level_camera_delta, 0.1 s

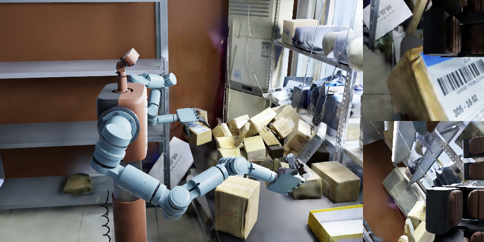R 434 636 1300, 7 -48 88, -55 -75 -36, 42, tips -73 -72 109, -80 -123 116, -57 -136 114, -14 -82 62, 5 -91 50. L 78 821 2077, 2 94 35, 81 -22 54, 99, tips -70 58 115, -101 178 110, -71 179 110, -12 82 60, 8 91 50. Base. Head 0 50. Camera 966, 0 34 94, 100 0 0

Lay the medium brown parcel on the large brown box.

R500500500500500500503t500500500i500500500m500500500r500500500l500500500 L499489498501502498451t500500500m500500500r500500500 B500500500
